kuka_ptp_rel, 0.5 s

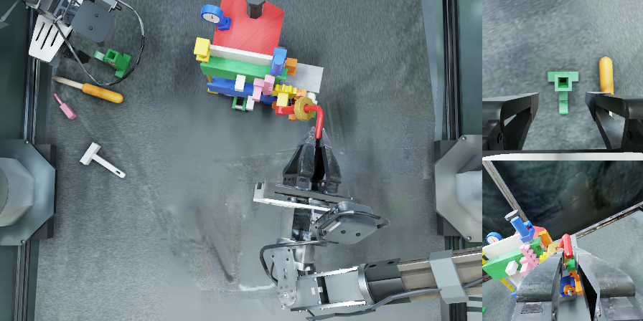R joints 20 25 11 -69 111 151, 76 -104 222, 98 -16 -6, -17 -92 -36, 8. L joints 60 1 29 -15 59 91, 267 266 96, -10 -23 -97, -92 40 0, 48. Camera 2 -2 719, 8 1 -100, -1 -100 -1

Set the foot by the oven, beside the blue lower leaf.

R: PTP_REL {A1 0.14, A2 0.09, A3 0.00, A4 0.08, A5 -0.03, A6 0.12}
R: GRIP(6.0)
L: GRIP(47.6)
